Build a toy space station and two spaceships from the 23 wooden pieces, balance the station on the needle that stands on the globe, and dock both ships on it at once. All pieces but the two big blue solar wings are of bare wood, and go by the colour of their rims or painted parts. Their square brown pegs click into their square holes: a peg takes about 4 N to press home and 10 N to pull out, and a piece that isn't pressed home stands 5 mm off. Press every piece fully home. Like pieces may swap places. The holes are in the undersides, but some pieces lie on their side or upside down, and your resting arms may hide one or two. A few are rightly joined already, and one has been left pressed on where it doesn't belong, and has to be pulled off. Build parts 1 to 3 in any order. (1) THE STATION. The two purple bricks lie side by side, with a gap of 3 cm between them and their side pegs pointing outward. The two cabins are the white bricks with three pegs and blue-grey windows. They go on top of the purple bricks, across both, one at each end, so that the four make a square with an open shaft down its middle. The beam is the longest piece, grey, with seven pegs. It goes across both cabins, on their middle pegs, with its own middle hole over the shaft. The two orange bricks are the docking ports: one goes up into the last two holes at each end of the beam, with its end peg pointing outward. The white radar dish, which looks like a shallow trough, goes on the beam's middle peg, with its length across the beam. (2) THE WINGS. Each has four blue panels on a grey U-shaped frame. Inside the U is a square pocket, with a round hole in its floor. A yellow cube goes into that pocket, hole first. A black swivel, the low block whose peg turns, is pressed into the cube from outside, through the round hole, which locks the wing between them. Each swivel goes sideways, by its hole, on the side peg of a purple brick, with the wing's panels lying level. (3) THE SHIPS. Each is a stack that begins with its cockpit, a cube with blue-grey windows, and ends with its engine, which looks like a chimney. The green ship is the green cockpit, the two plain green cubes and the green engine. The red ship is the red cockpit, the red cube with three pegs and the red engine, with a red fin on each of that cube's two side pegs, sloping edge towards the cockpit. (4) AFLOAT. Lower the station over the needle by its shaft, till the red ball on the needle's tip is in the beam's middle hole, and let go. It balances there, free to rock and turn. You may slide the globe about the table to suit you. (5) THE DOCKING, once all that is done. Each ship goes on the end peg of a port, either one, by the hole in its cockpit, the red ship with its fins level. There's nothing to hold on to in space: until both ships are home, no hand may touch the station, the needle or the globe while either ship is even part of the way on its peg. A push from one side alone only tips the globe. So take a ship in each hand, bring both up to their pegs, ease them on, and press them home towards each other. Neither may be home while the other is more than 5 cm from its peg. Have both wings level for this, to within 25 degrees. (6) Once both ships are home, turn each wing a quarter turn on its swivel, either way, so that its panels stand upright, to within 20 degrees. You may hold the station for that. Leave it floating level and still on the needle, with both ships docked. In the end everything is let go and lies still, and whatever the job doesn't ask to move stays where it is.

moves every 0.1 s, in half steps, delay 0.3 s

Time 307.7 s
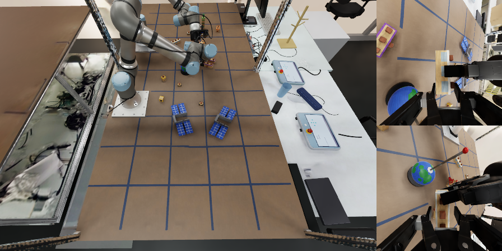C560 R524704518489570571520432570055 L516702515508571430510429430044

hold
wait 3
R500500500500500500460
R500500500500500500460
R500500500500500500460
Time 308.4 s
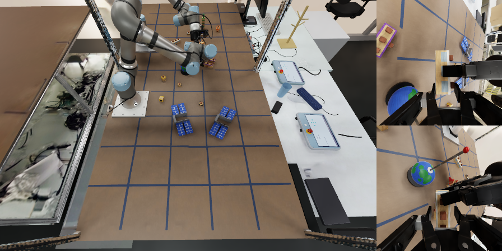C560 R524704518489570571520432570055 L516702515508571430510429430044

hold
R500500500500500500460
R500500500500500500468
R500500500500500500468
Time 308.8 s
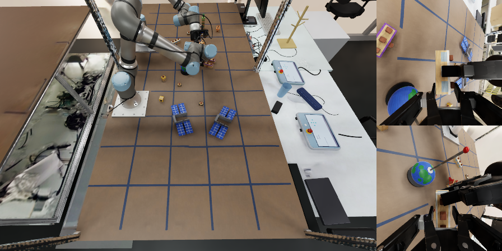C560 R524704518489570571520432570040 L516702515508571430510429430044

R500500500500500500468
hold
hold
hold
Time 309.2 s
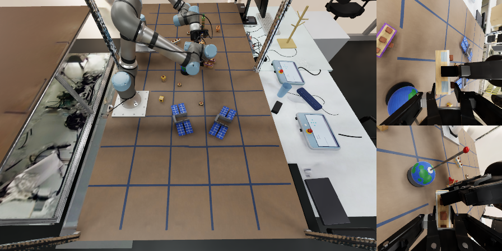C560 R524704518489570571520432570032 L516702515508571430510429430044

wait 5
L500500500500500500524
L500500500500500500524
L500500500500500500524
L500500500500500500524
L500500500500500500522
L500500500500500500507
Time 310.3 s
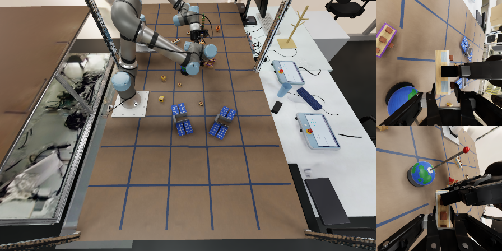C560 R524704518489570571520432570032 L516702515508571430510429430044

hold
hold
hold
hold
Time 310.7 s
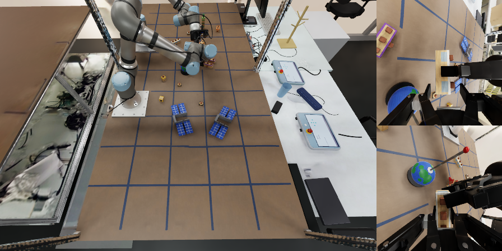C560 R524704518489570571520432570032 L516702515508571430510429430067

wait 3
L496476524
L494450550
L494452548
L494460539
L496476524
L497488512
L498494506
L498498504
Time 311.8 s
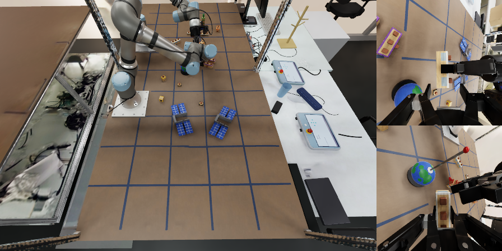C560 R524704518489570571520432570032 L516697520508571430510429430067

hold
hold
hold
hold
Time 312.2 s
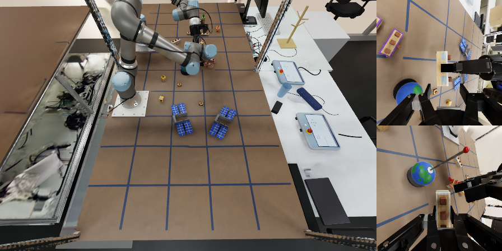C560 R524704518489570571520432570032 L516696521508571430510429430067

hold
L501476498
L501450498
L501450498
L501458498
L501474498
L501486498
L500492500
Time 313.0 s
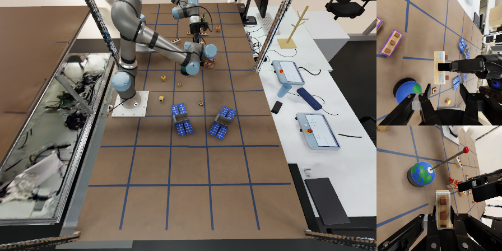C560 R524704518489570571520432570032 L516692521508571430510429430067

L500494500
hold
hold
hold
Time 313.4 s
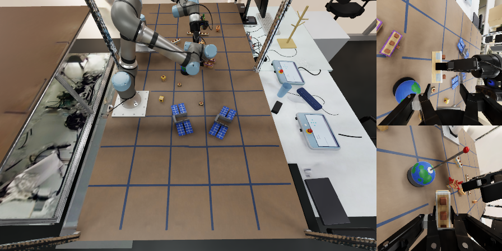C560 R524704518489570571520432570032 L515690521508571430510429430067

hold
hold
L503506508504500500500
L509516530513498499500
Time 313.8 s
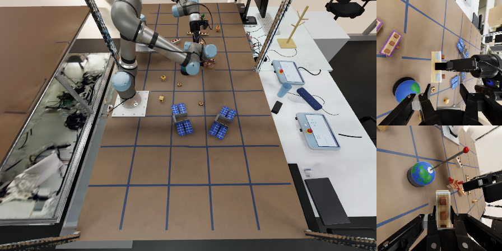C560 R524704518489570571520432570032 L516689521508571430510429430067

L517530566528496501500
L524542611545494502500
L526550655559492504500
L521550697574492506500
L510544727581496509500
L496530745587498512500
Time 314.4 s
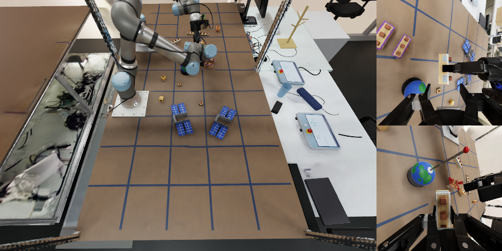C560 R524704518489570571520432570032 L517693528509578438512437423067

L484512748585502515500
L475496733579504515500
L471486701565506515500
L475482653549506513500
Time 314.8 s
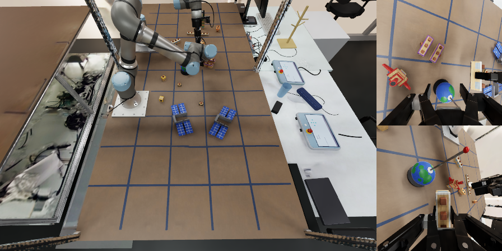C560 R524704518489570571520432570032 L519698553508594466516465408067

L482486601534504508500
L490490559520502504500
L495496533510500502500
L497498516
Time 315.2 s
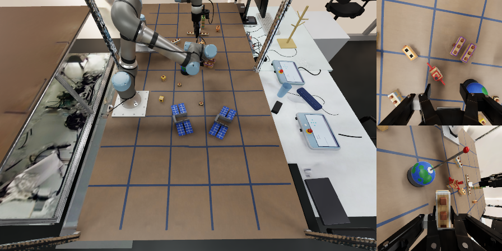C560 R524704518489570571520432570032 L516697578502600494515494401067

L499500508
L500500504
hold
hold
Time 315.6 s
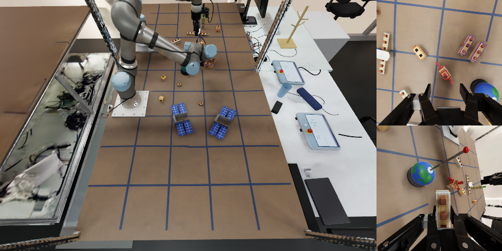C560 R524704518489570571520432570032 L515697583500600500515500401067

hold
R500504504497496497490
R504520515488480488490
R512542533476458474490
R522566555463432460490
R534584578451406448490
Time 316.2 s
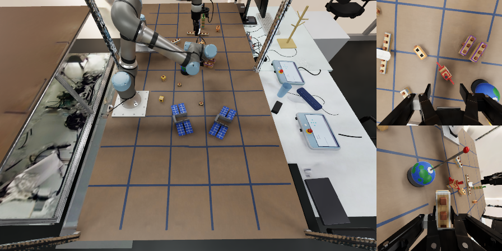C560 R524705519489570571520432570032 L515697584500600500515500401067

R544596600440384437490
R554598617436368433490
R558592632434360430490
R559578641436362433490
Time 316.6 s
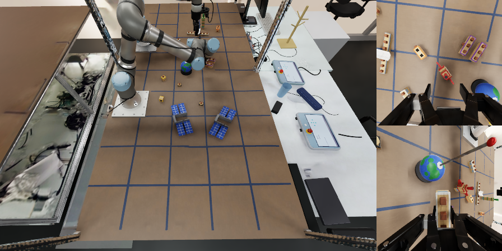C560 R526712524484581557491442581032 L515697584500600500515500401067

R554562641440370441490
R546544629447390451490
R534528602460416463490
R522516571474446475490
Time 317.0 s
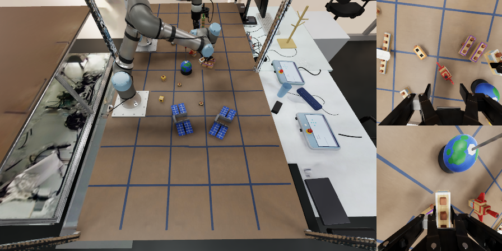C560 R532723539487596523434474571032 L515697584500600500515500401067

R512508542485468485490
R507504523492484492490
R504502511497492497490
R502500505
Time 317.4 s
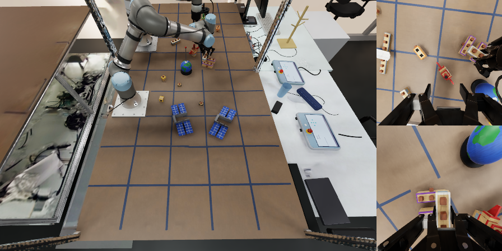C560 R537727552499600502410498543032 L515697584500600500515500401067

hold
hold
hold
hold
